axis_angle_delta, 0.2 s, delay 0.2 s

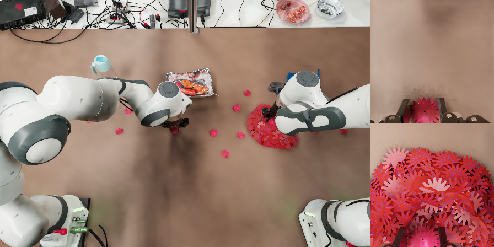R 415 -361 57, 0 0 -100, -8 -100 0, 37. L 381 88 19, -4 0 -100, 2 -100 0, 34. Camera -2 4 1070, 36 3 -93, 2 -100 -2

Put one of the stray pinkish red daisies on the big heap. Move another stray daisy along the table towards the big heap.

right rotation: 0.49 -0.06 0.87 0.1; gripper: 0.5
left position: -0.1 0.1 0.0; rotation: -0.81 0.58 0.03 0.2; gripper: 0.5
